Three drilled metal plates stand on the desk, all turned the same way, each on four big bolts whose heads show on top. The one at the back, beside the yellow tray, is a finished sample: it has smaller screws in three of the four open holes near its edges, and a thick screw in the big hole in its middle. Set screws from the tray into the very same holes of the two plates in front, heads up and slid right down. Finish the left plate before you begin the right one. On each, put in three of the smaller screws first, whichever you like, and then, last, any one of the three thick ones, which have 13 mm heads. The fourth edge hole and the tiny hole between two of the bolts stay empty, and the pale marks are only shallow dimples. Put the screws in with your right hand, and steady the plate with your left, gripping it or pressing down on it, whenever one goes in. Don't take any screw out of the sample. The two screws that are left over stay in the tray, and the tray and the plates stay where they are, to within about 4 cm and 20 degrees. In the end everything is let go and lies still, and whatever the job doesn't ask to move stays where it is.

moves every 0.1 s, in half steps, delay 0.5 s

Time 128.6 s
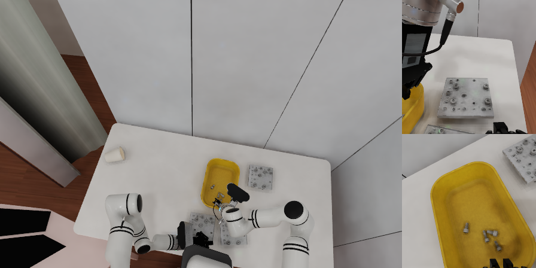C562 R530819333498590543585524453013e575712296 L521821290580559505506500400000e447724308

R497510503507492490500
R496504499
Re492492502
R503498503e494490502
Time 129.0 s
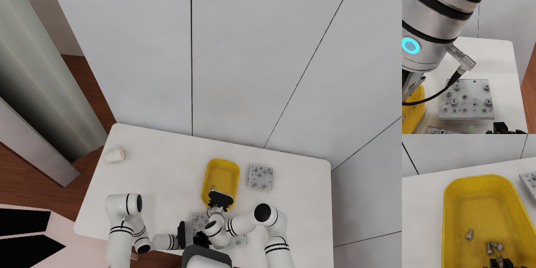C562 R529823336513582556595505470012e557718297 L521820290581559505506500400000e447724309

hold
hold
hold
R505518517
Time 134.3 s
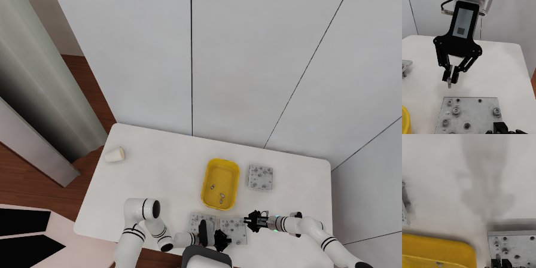C562 R558819312442578523479513403009e619723252 L541825292581559506506501400000e461728305

L496506495
L496506495
L496506495
L494506495
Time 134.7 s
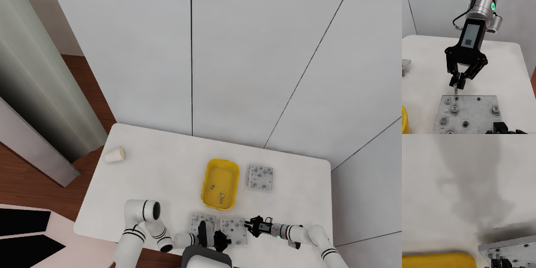C562 R558824309434569528463502407009e617733245 L541826292581558505506501400000e461729305

L494506495
L494506495
L495506497
L497506497
L497506497
L495506497
L495506497
R499502498 L495506497
R499504498 L495506497
R498506499 L495506497
R498504499 L495506497
R498504499 L495506497
R499504498 L495506497
R498502499 L495506497
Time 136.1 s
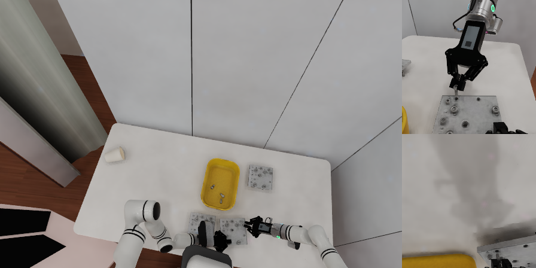C562 R558824309433569527463501407009e616734245 L541826291581558506506501400000e461730305

R498502499 L495506497
R498502499 L495506497
R498502499 L495506497
R498504499 L495506497
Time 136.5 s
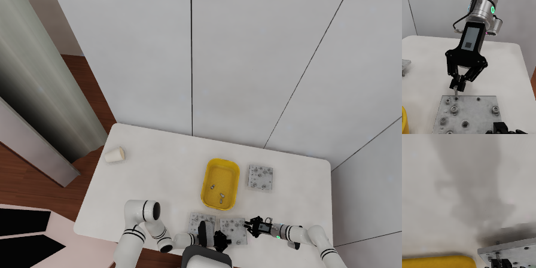C562 R558825309434569527463501407009e616734245 L541826291581558506506501400000e461730305

L495506497
R500504500 L495506497
R502504499 L495506497
R502506499 L495506497
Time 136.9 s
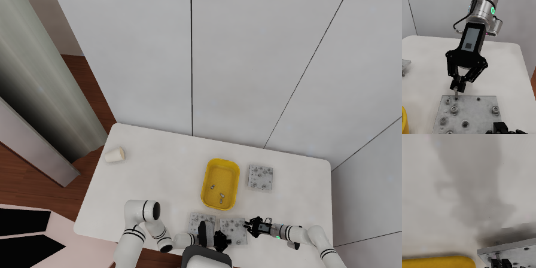C562 R558825309433569527463501407009e616734245 L541826291581558506506501400000e461730305

R502508499 L495506497
R502508499 L495506497
R499504498 L495506497
R499502498 L495506497
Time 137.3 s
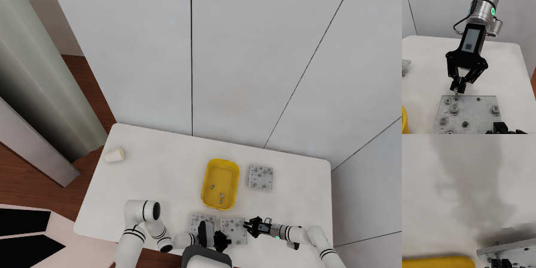C562 R557826309433569527463501407009e616735245 L541826291581558506506501400000e461730305

R500502500 L495506497
L495506497
L495506497
L495506497
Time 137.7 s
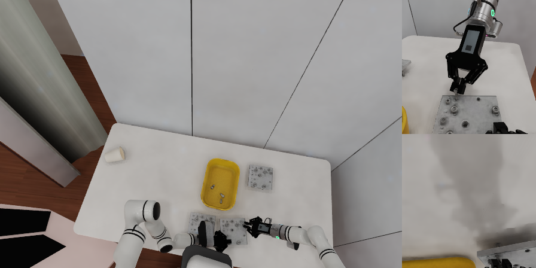C562 R557826309433569527463501407009e615735245 L541826291581558506506501400000e461730305

L495506497
L495506497
L495506497
L495506497
L495506497
L495506497
R500504500 L495506497
R500508500 L495506497
R500506500502500499514 L495506497
R500502500502500499505 L495506497
L495506497
L495506497
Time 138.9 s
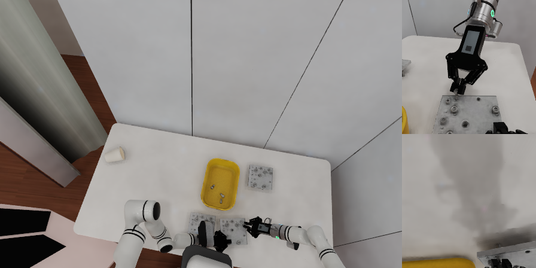C562 R557827309433569527463501407009e615735245 L541826291581558506506501400000e461730305

L495506497
L495506497
L495506497
L495506497
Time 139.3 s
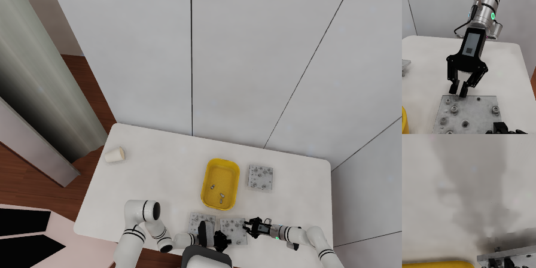C562 R558828309434570528463501407015e615736245 L541826291581558506506501400000e461730305

L495506497
R504486499503488497500 L495506497
R508474498508478491500 L495506497
R507470508516466485500 L495506497
R500472515520456482500 L495506497
R489476526519452480510 L498502499e488500501
R482480532520450477510 L502498501e488498503
R480482539523450479507 L496484501
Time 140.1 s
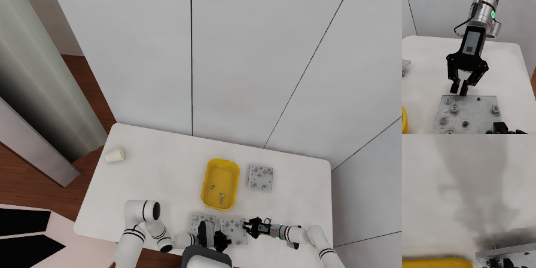C562 R557826309433570525468504405014e615735247 L541826291581558506506501400000e461730305

R478484540523450479500 L492470500
R474488541521450479500 L479464506
R469488543521450479500 L463466509
R467488543521450479500 L458478506
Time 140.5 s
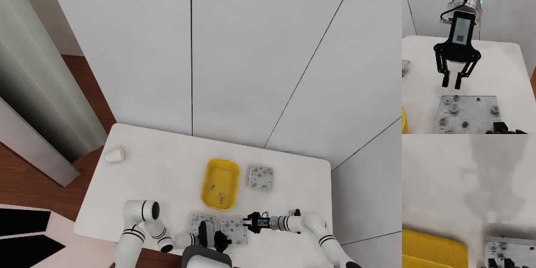C562 R556821312436576515500519402019e615730256 L541826291581558505506501400000e460729305

R467488543521450479500 L464486506
R469492544521450479500 L481492508
R471494542521450479500 L498492507
R471494538521450479500 L506490507
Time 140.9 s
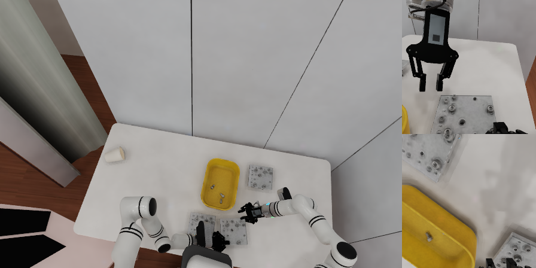C562 R552819320445583506538532413023e610725269 L537822290580560504505500400000e457726307

R471496536520450477500 L506492505
R475498535520452477500 L506492507
R474500533521450479500 L506492507
R480504531521450479500 L503494503
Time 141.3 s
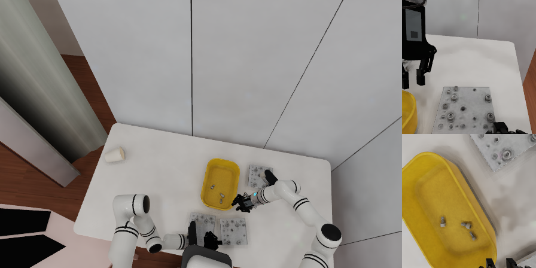C562 R546817329456590502570535438023e600722282 L530821290580560504506500400000e453724308

R479506529521452479500 L502496501
R484508523523452479500
R487510518523450479500
R491514513520454482500
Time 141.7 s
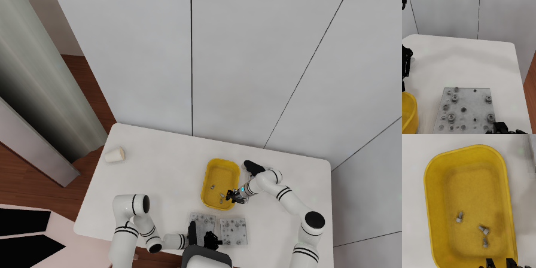C562 R541817336470595503592529474023e590719290 L531821290580559505506500400000e453724308

R493516510518458484500
R497514505514468485500
R497510505511476488500
R499506504507486494500
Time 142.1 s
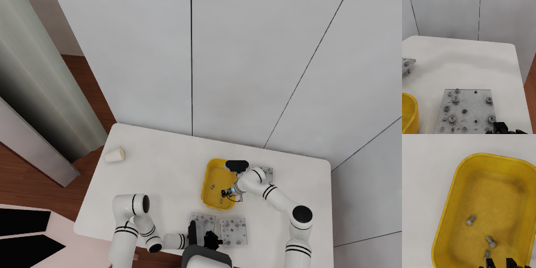C562 R538819341483598510598516512023e582717294 L531820290581559505506500400000e453724308

hold
hold
hold
hold
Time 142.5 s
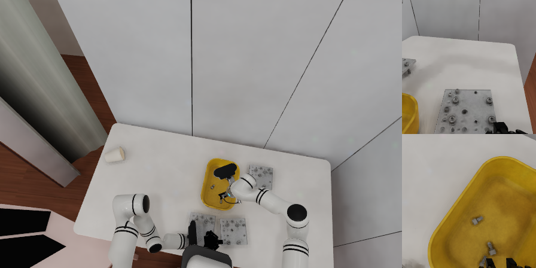C562 R537822342490598518592502539023e579717295 L531820290581559505506500400000e453724308

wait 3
R497522505
R496542509
R496534501
R494530500
R495530506
R494532502499504502500
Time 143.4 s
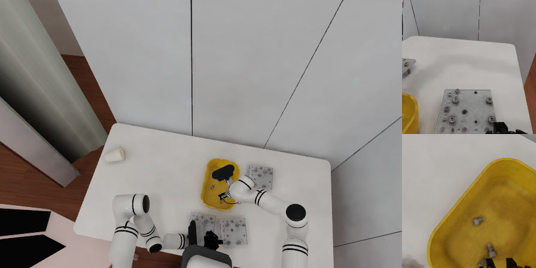C562 R537823343491598519590499543023e578717295 L531820290581559505506500400000e453724308

R494526500
R496516499
R496512499
R496512501
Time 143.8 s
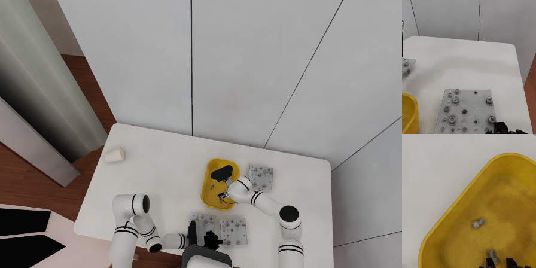C562 R537830345492598520590499544023e575722295 L531820290581559505506500400000e453724308

R496512501
R496512499
R496512499
R498510499500500500491
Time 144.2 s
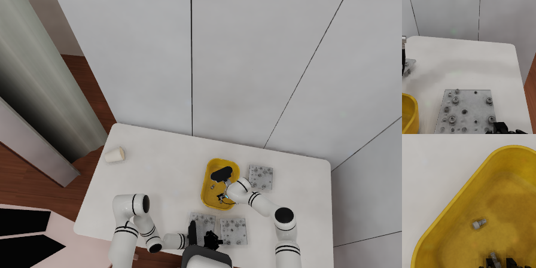C562 R536834345491598519591500543023e572726294 L531820290581559505506500400000e453724308

R498508499500500500491
R500506500498500501479
R502502499498502501484
R502500499500502500488
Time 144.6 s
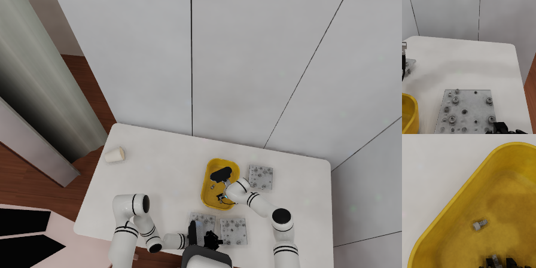C562 R536836346491598519591500543023e571727293 L531820290581559505506500400000e453724308

R499500498500500500488
R502500499500500500488
hold
hold
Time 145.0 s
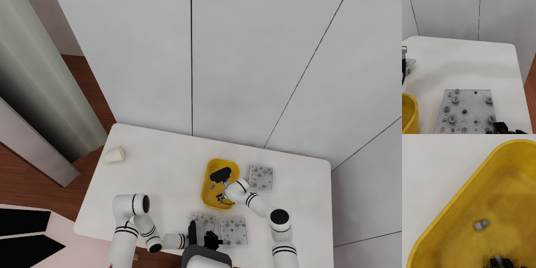C562 R536838346491598519590500543012e569728293 L531820290581559505506500400000e453724308

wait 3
R496492501500502500490
R494484502
R495480510504514499490
R496480516508526500490
R495484520512532499490
R497488526512538499490
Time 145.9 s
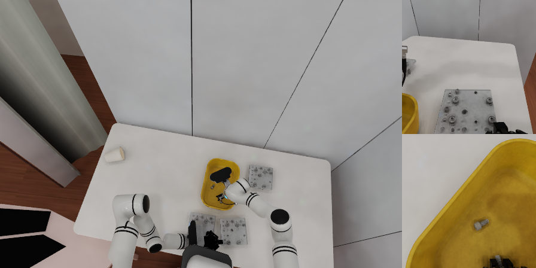C562 R536837345491598519591500542012e570728293 L531820290581559505506500400000e453724308

R495492526513538500490
R492496521513540500490
R491500519512540499490
R491502519512540499490
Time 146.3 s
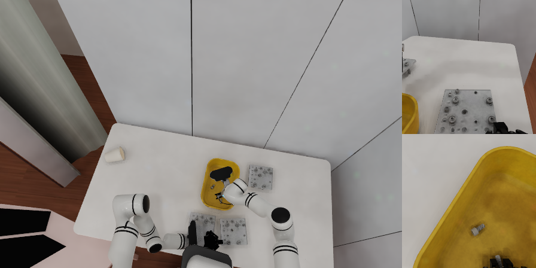C562 R535834347494597523596499527012e570726294 L531820290581559505506500400000e453724308

R493506519512540499490
R493508519510540499490
R492516509506524500490
R489524499504512499490
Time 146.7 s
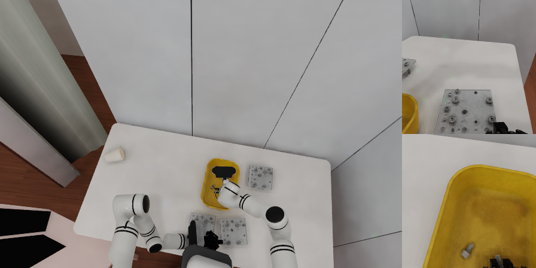C562 R535833352503595532600499494012e565725295 L531820290581559505506500400000e453724308

R493516498502504499514
R491504496
R494498502500500500510
R499496502
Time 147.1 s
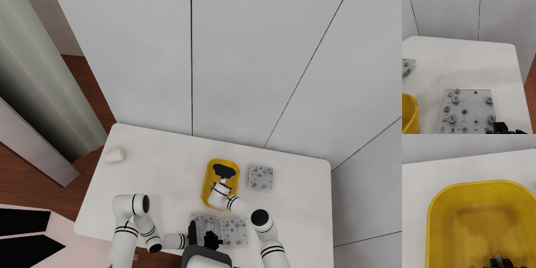C562 R536834356514592537594500465012e555728293 L531820290581559505506500400000e453724308

R494486493
R492476488
R497460488508492498500
R500452485513486496500e541440527
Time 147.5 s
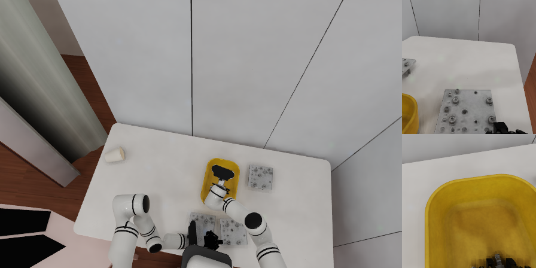C562 R535837356516591538592500462023e551731292 L531820290581559505506500400000e453724308

R501456481517480495494e533444521
R497458484524476495494
R496466478523474493500
R498470478522476491500
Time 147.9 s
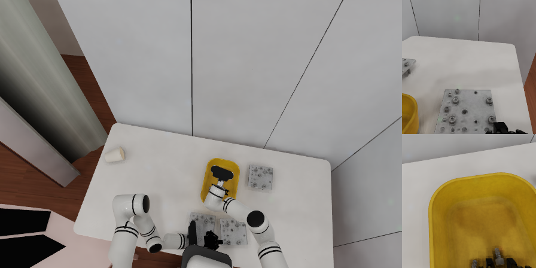C562 R533834354515591538592500462024e553728293 L531820290581559505506500400000e453724308

R499476482519480494500
R497482482515482496500
R502490491510490497500
R499496498
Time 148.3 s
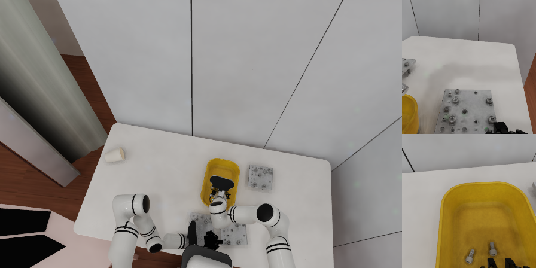C562 R533826348512585552597502475019e560719297 L531820290581559505506500400000e453724308

hold
hold
hold
hold
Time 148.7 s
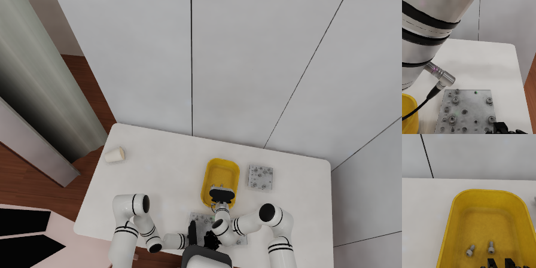C562 R533822344508577563599500488019e562719297 L531820290581559505506500400000e453724308

R500514515500508500500
R502530529498516501500
R500542527494518502500
R498542521494516502500
R495528512496510501500
R493524506497506503500
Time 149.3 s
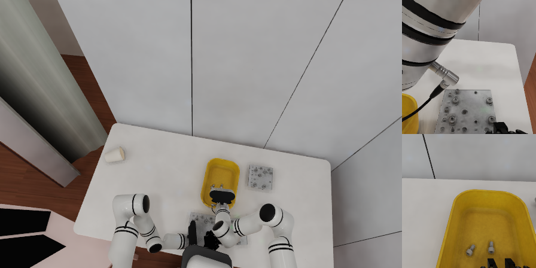C562 R533822345508577564599500487019e562720297 L531820290581559505506500400000e453724308

R497524511499506502500
R501524512
R497522505498504501500
R498514501
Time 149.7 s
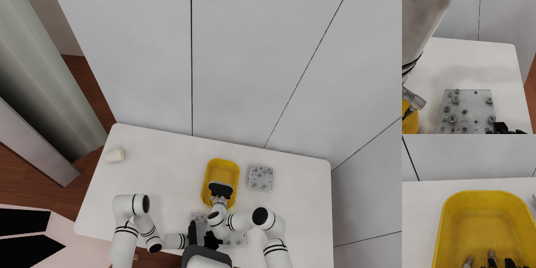C562 R534828352515578561597499476019e557724295 L531820290581559505506500400000e453724308

R496510501
R497512503
R499512504
R499514502
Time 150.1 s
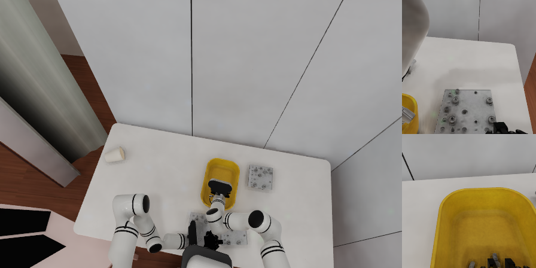C562 R534832354517578560596500473019e555728294 L531820290581559505506500400000e453724308

R501512502
R499510498498500501495
R497508497498500501495
R498506499499500502483
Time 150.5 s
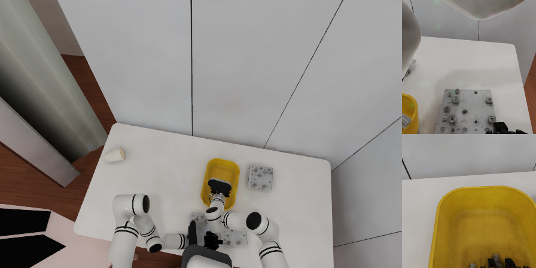C562 R535834356518578560596500472019e553730293 L531820290581559505506500400000e453724308

R497504497501500502485
R499502498500500500489
R499502496498500501489
R499502496498500501489
